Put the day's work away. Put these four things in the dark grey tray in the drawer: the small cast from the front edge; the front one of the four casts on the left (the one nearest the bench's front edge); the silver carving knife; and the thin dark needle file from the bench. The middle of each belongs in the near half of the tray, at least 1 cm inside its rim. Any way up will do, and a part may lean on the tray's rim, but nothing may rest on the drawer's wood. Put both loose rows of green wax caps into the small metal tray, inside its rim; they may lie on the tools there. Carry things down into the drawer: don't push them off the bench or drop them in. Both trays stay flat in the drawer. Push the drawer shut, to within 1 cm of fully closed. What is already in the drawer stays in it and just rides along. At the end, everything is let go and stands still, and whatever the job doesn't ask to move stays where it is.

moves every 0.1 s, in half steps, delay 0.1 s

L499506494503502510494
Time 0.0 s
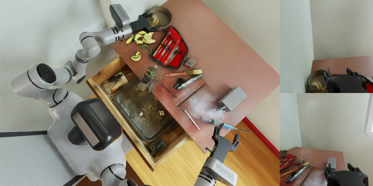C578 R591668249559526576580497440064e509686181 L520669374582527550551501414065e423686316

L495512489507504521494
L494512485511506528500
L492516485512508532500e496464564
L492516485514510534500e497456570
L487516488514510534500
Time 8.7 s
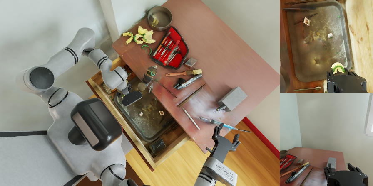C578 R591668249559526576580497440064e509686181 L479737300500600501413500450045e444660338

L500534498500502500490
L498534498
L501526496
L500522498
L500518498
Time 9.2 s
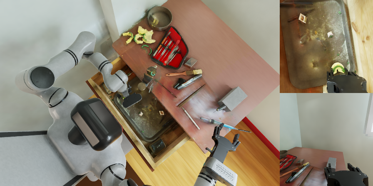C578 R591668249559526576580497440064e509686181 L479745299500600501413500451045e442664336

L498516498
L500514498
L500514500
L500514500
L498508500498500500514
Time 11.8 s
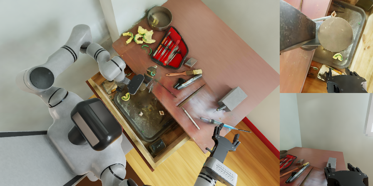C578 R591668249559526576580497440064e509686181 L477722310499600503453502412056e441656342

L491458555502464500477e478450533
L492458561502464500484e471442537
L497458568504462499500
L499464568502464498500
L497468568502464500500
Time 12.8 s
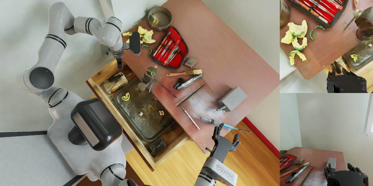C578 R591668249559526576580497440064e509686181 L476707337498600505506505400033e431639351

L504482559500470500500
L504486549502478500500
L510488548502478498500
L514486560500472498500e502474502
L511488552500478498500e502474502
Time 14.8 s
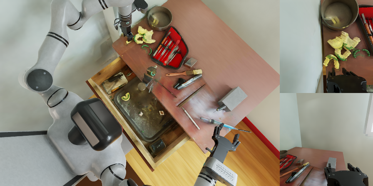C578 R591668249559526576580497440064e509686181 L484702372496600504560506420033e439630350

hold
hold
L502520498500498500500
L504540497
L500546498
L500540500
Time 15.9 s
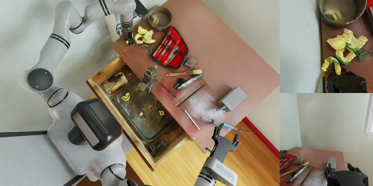C578 R591668249559526576580497440064e509686181 L484712371496600505561506421027e439635349

L498502500500500500475
L500502500500500500483
L500502500500500500483
L500502500500500500483
L491496493
L482492484
L478474485
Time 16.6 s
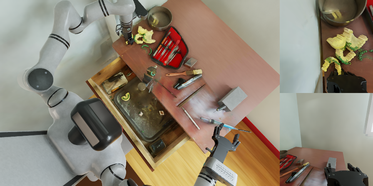C578 R591668249559526576580497440064e509686181 L483712370496600505561506421018e438635350

L481458489
L490448497
L496448499
L502466502
L502486502
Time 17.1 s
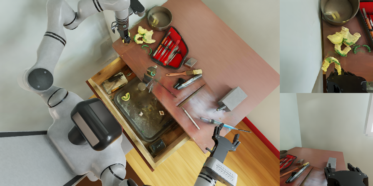C578 R591668249559526576580497440064e509686181 L480702368496600505561506421018e434631351

hold
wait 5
L494498471502504498490
L487496442502506498490
L488500456
L489504458502504500490
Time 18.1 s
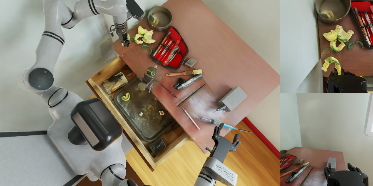C578 R591668249559526576580497440064e509686181 L479701361497600506559506419018e431631352

L492504440
L491504428500506498490
L493504459
L495508457500506500490
L500510439502504500490
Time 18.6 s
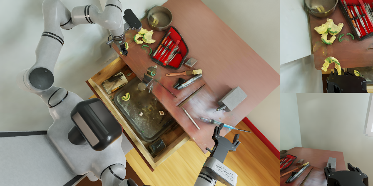C578 R591668249559526576580497440064e509686181 L478701349499600507556507418018e430633352

L502510426502508500490e521500495
L502506454500506500490e512492498
L506508456500506498490
L505512442502506498490
L508516426500510500490
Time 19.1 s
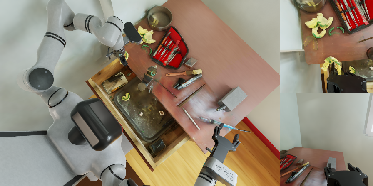C578 R591668249559526576580497440064e509686181 L478703335499600509554508416018e434634351

L506510454
L508512455500506500490
L509516443502504500490
L512520427500510500490e549504476
L508512455500508500490e530496486
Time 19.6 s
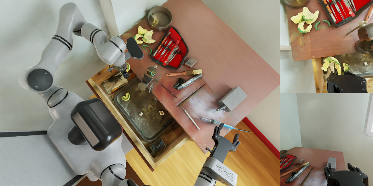C578 R591668249559526576580497440064e509686181 L480707321499600510550509414018e443637347

L510514455500506500490
L513522443500504500490
L515526427498510500490
L510516455498506500490
L510518457500506500490
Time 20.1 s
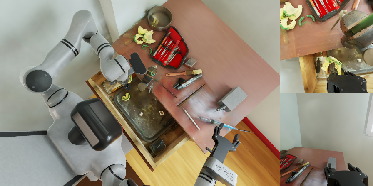C578 R591668249559526576580497440064e509686181 L482712307499600509546509411018e453639341

L515526445500506500490
L517532430498510500490
L510520457
L510522457498506500490
L515532449500506500490
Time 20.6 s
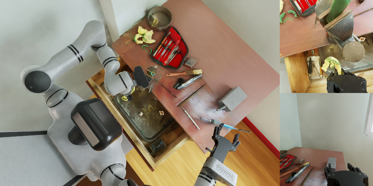C578 R591668249559526576580497440064e509686181 L486718295500600510541509409018e462643332

L517540434498508500490
L511524459
L511528463498506502490
L514540455500506502490
L514548441498510502490
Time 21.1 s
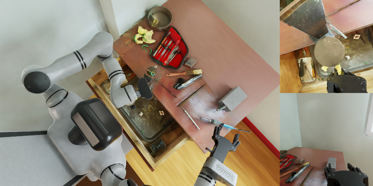C578 R591668249559526576580497440064e509686181 L489726285499600509537509407018e466647325

L509530463498506500490
L508536471498506500490
L512552467498508502490
L509556461496510501490
L506536472498506500490
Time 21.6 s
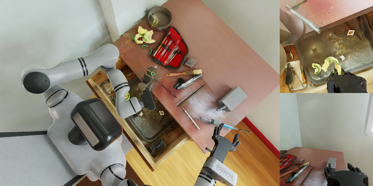C578 R591668249559526576580497440064e509686181 L492737276499600508530508405018e469652317

L500532484498504502490
L501536492e503502492
L499534494e503498494
L501526494498502500490
L501522494
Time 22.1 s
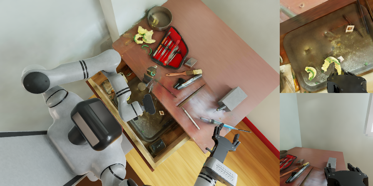C578 R591668249559526576580497440064e509686181 L493746273499600507527507404017e470655313

L501518494498502500490
L501516494e505494495
L499516496e507490495
L501514496500502500490
L502514498
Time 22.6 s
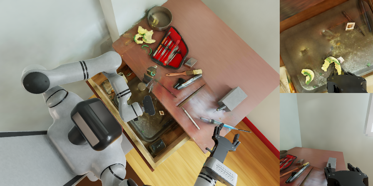C578 R591668249559526576580497440064e509686181 L493750272499600506526506404017e470655313

L501508496500502500514
L499504496500502500513
L498502498500500500511
hold
hold
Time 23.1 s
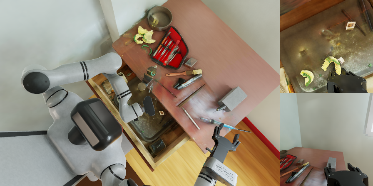C578 R591668249559526576580497440064e509686181 L493751272499600506525506403029e470655312

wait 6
L500466500
L500434502500498498500
L496414532501490494500
L488408559503484494500
L485418585505482495500
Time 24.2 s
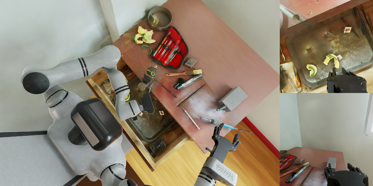C578 R591668249559526576580497440064e509686181 L491738275500600506530505405029e470649318

L482426594505484495500
L484444589504486499490
L490458575502488498490
L489464567500490498493
L492476547500494498500
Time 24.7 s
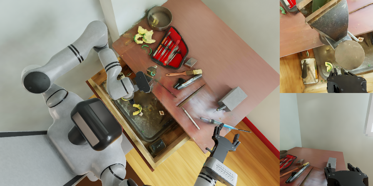C578 R591668249559526576580497440064e509686181 L488723294503600508541506409021e462639334

L494476548502494500500
L493472556502492500500
L493468570502490498500
L494478548500494500500
L496480550500492500500
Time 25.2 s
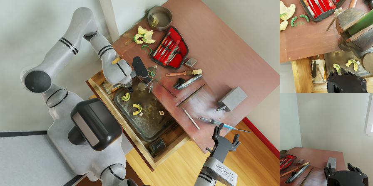C578 R591668249559526576580497440064e509686181 L486716309503600509547507412020e452633343

L498476560500492500500e463492523
L499472572502488500500e458490525
L496482548502492500500
L502482549502492500500
L506480559500492500500
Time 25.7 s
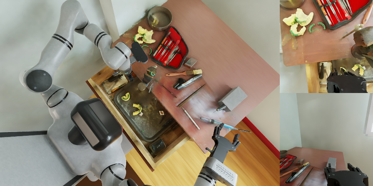C578 R591668249559526576580497440064e509686181 L486710322502600509552507415020e444630347

L507476571502488500500
L502484547500492500500
L508484547500492500500
L515484558500492502500
L519480569502488500500
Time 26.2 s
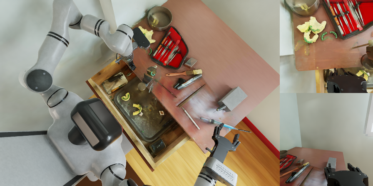C578 R591668249559526576580497440064e509686181 L489706337501599510558508419020e441628349

L514486544502492500500
L521488543502494500500
L530488552500492502500
L533488557500490502500
L523492537502494500500
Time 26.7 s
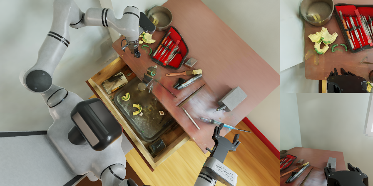C578 R591668249559526576580497440064e509686181 L494703349499599511564509423020e443626348

L525496525502494500500
L529498524
L527496522500496500500
L522498515500496500500
L519498512
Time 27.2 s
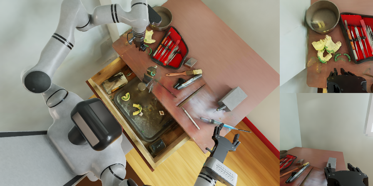C578 R591668249559526576580497440064e509686181 L500702357498599511568510427020e449625344

L517498510500498502500
L513498510
L513498508
L511498507500498500500
L513498508
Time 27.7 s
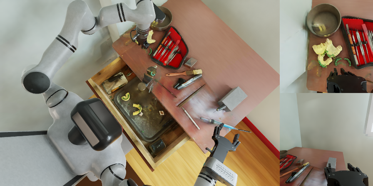C578 R591668249559526576580497440064e509686181 L503702360497599511569510428020e454625341

L509498505
L504498501
hold
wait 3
L500520502502498500500
L498538504502496500500
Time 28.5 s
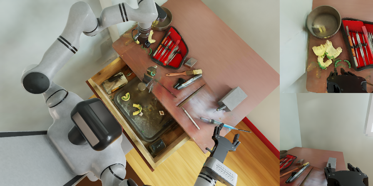C578 R591668249559526576580497440064e509686181 L505703361497599512570510429020e456625340

L496544503
L498540504
L498530504
L498522502
L500516502
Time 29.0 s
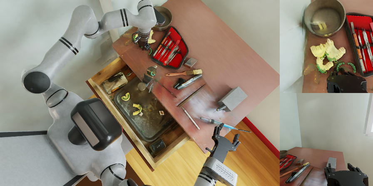C578 R591668249559526576580497440064e509686181 L504711362497599512571511430020e456630340

L498512500
L498510502498500500493
L498510502500500500494
L496510503500498502483
L494508503500500502486
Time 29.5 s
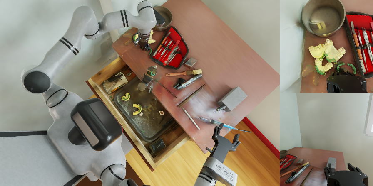C578 R591668249559526576580497440064e509686181 L505713362498599511571510430009e456631340

L494504503502500502492
L494504503502500502492
L494504503500498502492
L494486503
L494468501
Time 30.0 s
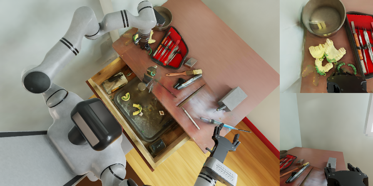C578 R591668249559526576580497440064e509686181 L505713362497599511571510430009e456630340

L500446500
L502436500
L502460502
L502486502
hold
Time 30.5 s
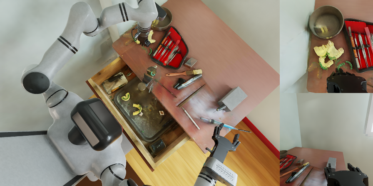C578 R591668249559526576580497440064e509686181 L504703362496599512571511430009e455625340

hold
hold
L479498477500498498492
L457496456500494498492
L461498475
L463498477500496500492
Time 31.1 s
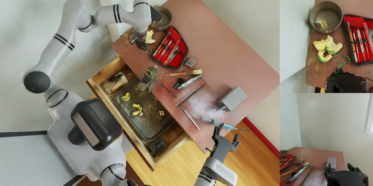C578 R591668249559526576580497440064e509686181 L500702357497599512572510432008e450625344

L457500458499492496492
L446502453498492498492
L463502477
L469504472500496500492
L461508457498490498492
